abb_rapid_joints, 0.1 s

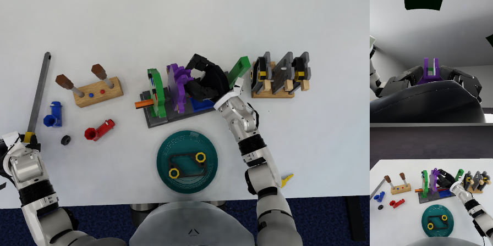R joints -33 -16 25 31 63 7 16, 367 -3 187, -13 74 66, 98 18 0, 26, tips -12 65 124, -13 100 122, -48 41 56. L joints -7 47 13 22 -18 61 30, 252 447 39, 59 -6 -81, 9 100 -1, 17, tips 7 65 122, 9 89 129, 47 35 55. Camera 155 15 692, 20 -1 -98, -3 -100 1
T_ROB_R: MoveAbsJ [-33.3,-16.0,25.0,31.3,62.6,7.0,16.3], vmax, fine, tool0;
T_ROB_R: g_MoveTo 26.3;
T_ROB_R: Set_thumb [-12.2,64.9,124.4];
T_ROB_R: Set_index [-13.1,99.6,122.3];
T_ROB_R: Set_middle [-48.2,40.9,55.8];
T_ROB_L: MoveAbsJ [-6.9,47.2,12.5,21.6,-17.7,61.5,29.6], vmax, fine, tool0;
T_ROB_L: g_MoveTo 16.7;
T_ROB_L: Set_thumb [7.0,64.8,122.3];
T_ROB_L: Set_index [8.7,89.5,129.0];
T_ROB_L: Set_middle [47.0,35.1,55.0];

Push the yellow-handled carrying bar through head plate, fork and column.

T_ROB_R: g_MoveTo 1.8;
T_ROB_R: Set_thumb [-12.2,65.0,124.3];
T_ROB_R: Set_index [-13.2,99.9,122.4];
T_ROB_L: MoveAbsJ [-6.8,49.0,13.9,18.1,-18.5,65.1,29.5], vmax, fine, tool0;
T_ROB_L: g_MoveTo 0.1;
T_ROB_L: Set_index [8.8,89.7,129.1];
